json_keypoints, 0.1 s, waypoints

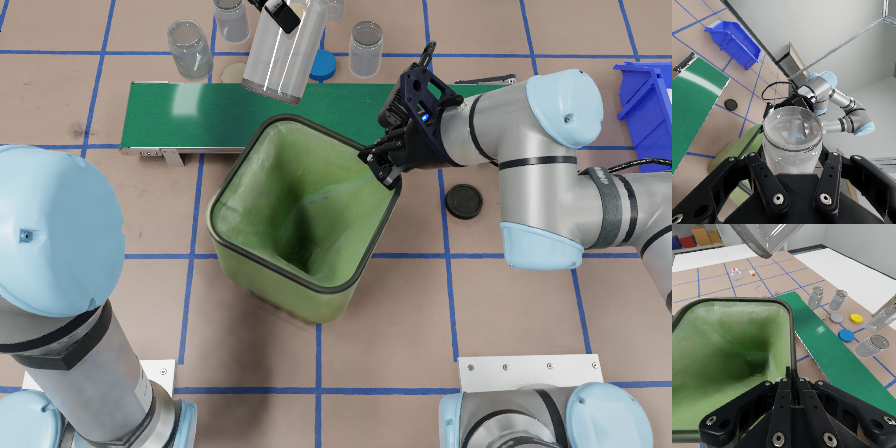R 375 -76 274, 28 55 -79, 89 -46 0, 6. L 444 25 448, -57 -68 -46, -61 -3 79, 75. Camera 0 -5 926, 38 -3 -93, -2 -100 3
{"right": {"points": [340.8, -141.6, 368.6, 363.1, -69.9, 274.0, 386.1, -81.7, 274.1]}, "left": {"points": [512.8, 105.8, 503.6, 415.0, 23.5, 485.8, 473.0, 25.8, 410.4]}}

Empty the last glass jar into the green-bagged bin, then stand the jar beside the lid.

{"right": {"points": [341.7, -142.6, 368.0, 366.0, -71.9, 273.5, 384.0, -81.0, 273.5]}, "left": {"points": [538.4, 108.2, 521.4, 452.4, 34.2, 473.9, 495.7, 24.1, 442.4]}}
